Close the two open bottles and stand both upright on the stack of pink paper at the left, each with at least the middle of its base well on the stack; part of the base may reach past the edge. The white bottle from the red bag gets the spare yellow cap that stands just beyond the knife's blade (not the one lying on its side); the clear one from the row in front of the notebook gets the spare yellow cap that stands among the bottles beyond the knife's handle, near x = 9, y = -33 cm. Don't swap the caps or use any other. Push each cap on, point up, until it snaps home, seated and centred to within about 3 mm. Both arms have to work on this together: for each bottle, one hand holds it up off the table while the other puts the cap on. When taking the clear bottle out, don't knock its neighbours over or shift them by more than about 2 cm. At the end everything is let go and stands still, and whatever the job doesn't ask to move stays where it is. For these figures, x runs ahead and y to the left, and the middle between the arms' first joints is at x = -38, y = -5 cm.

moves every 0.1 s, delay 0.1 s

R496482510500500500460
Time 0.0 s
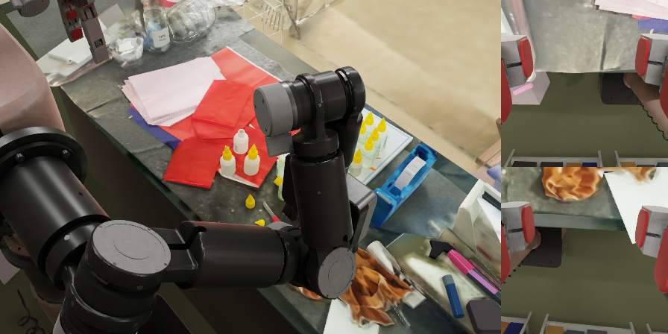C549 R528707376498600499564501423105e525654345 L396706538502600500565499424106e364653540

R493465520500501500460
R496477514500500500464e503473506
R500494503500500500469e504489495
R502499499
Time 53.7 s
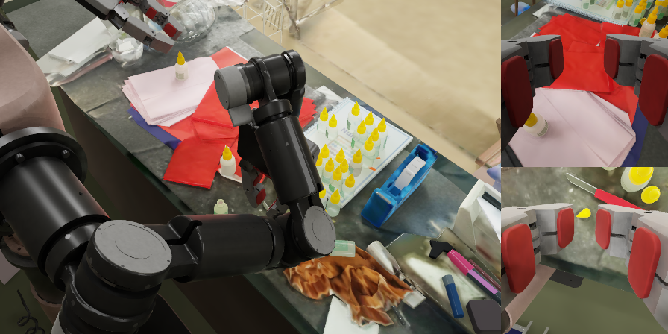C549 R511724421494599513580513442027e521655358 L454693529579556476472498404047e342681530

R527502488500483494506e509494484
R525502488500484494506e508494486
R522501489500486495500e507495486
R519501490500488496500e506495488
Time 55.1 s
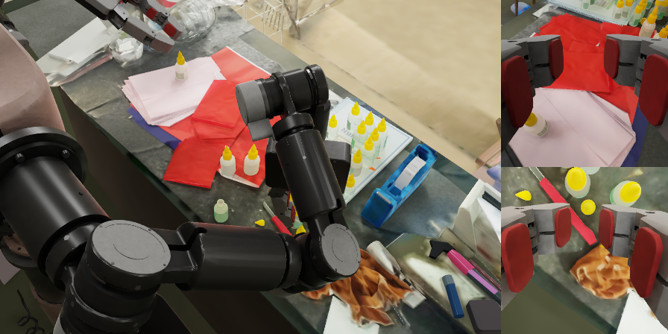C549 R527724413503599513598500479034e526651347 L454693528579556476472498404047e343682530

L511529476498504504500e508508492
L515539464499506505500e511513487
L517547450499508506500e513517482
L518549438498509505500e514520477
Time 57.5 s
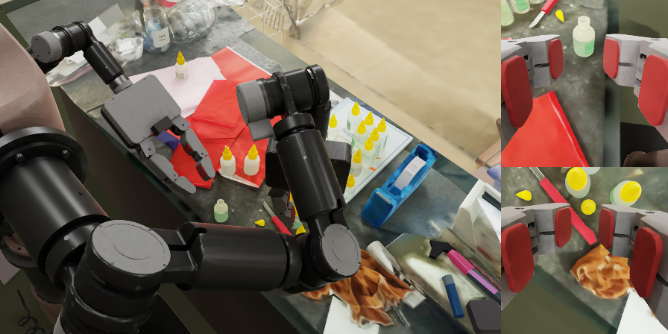C549 R527724413503599513598500479033e526651347 L473728441561556445434499425047e359701496

L504503497e500501497
L513511489e504500492
L522519481499500500500e508500488
L524522477e511499486
L521521478e510498487
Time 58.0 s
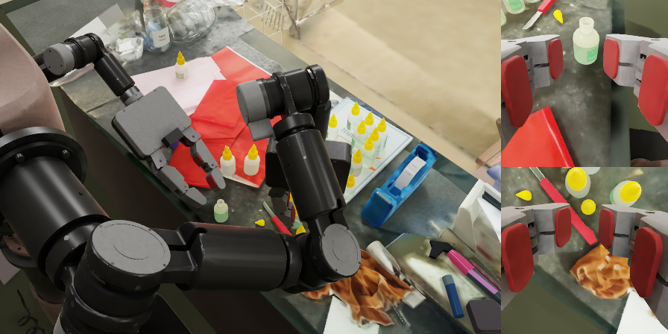C549 R527724413503599513598500479034e526651347 L480734435562556445434498425047e361701492

L513514485e507499491
L504506494e502500496
hold
hold
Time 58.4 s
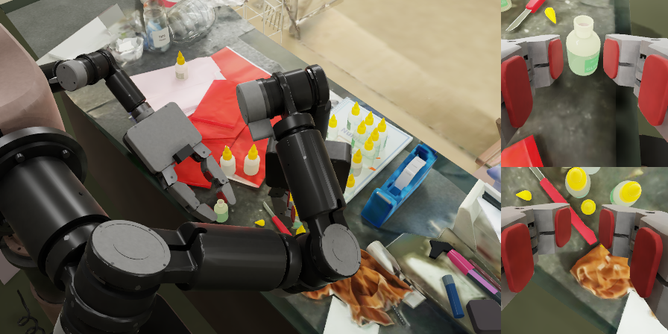C549 R527724413503599513598500479034e526651347 L485738430561556444434497425047e364700489

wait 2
R501516504e498509499
R503545510e494526499
R502550508e492529498
R499525501e496515498
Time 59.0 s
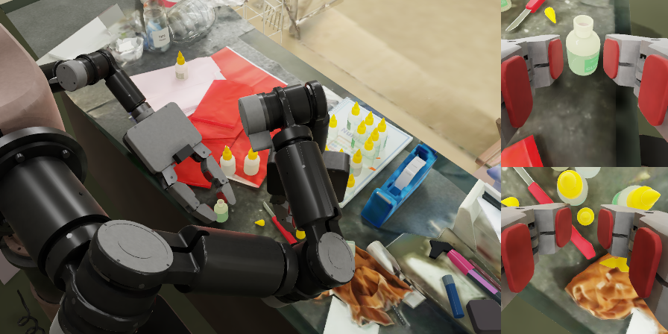C549 R528732416503599513598500479031e525656347 L485738430561556444434497425047e364700489

R503529505e495517499
R501520503e496513499
R499505498
hold
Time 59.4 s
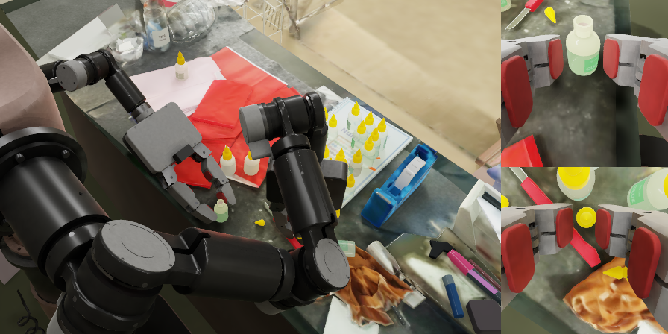C549 R528739416503599512598500479027e524660347 L485738430561556444434497425047e364700489

R500500500500500500505
R500500500500500500505
R500500500500500500505
R500501500500499500487 L500499500501500499460
